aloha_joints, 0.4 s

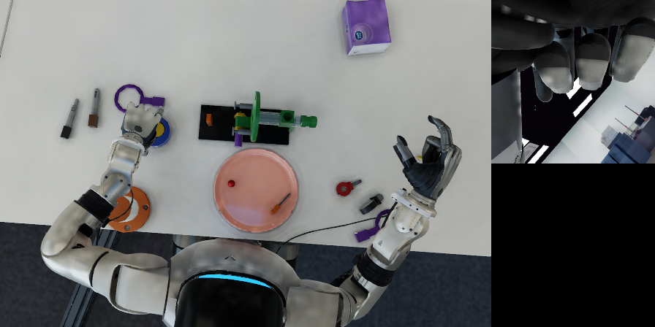R joints 7 -31 -31 -25 -5 15 6, 302 -278 268, 80 56 -20, -57 63 -53, 46, tips -16 -67 127, -16 -127 125, -1 -82 78, 13 -84 74, 29 -88 66. L joints -5 63 -32 -12 52 22 -28, 285 239 34, -1 -1 -100, 99 -17 -1, 84, tips 8 33 133, 6 146 131, 20 80 83, 32 82 74, 44 86 63. Camera 132 -11 899, 12 2 -99, 13 -99 0
[-0.092, 1.107, -0.561, -0.215, 0.901, 0.380, -0.491, 0.98, 0.008, 0.033, 0.133, 0.006, 0.146, 0.131, 0.020, 0.080, 0.083, 0.032, 0.082, 0.074, 0.044, 0.086, 0.063, 0.122, -0.536, -0.534, -0.436, -0.089, 0.258, 0.099, 0.54, -0.016, -0.067, 0.127, -0.016, -0.127, 0.125, -0.001, -0.082, 0.078, 0.013, -0.084, 0.074, 0.029, -0.088, 0.066]

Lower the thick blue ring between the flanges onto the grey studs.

[-0.096, 1.082, -0.573, -0.174, 0.917, 0.372, -0.463, 1.00, 0.008, 0.033, 0.133, 0.007, 0.145, 0.131, 0.020, 0.080, 0.082, 0.032, 0.082, 0.074, 0.044, 0.086, 0.063, 0.122, -0.536, -0.534, -0.436, -0.089, 0.258, 0.099, 0.56, -0.016, -0.068, 0.127, -0.015, -0.127, 0.125, -0.001, -0.082, 0.078, 0.013, -0.084, 0.073, 0.029, -0.088, 0.066]
